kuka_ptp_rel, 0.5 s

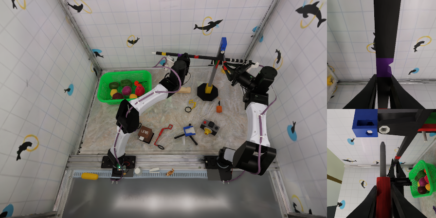R joints -18 70 63 7 -58 92, 369 -273 402, 77 64 0, 0 0 -100, 16. L joints -47 124 112 11 -31 -89, 500 -96 353, 96 -27 1, -1 -2 100, 14. Camera -177 1 945, 50 4 -87, 1 -100 -4

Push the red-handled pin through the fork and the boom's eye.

R: GRIP(0.0)
L: PTP_REL {A1 -0.08, A2 -0.03, A3 -1.35, A4 2.05, A5 -0.08, A6 0.12}
L: GRIP(0.0)
